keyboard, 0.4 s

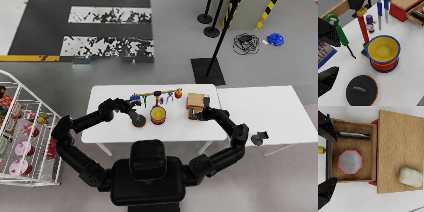R 378 1303 640, 5 91 41, 99 0 -11, 70. L -154 1117 615, 35 85 40, -67 52 -52, 38. Camera 1395, 1 87 49, 100 -1 0

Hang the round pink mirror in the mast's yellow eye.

R> d4 r2 w8 k6 L> a6 s5 k3 q2 l5 z2
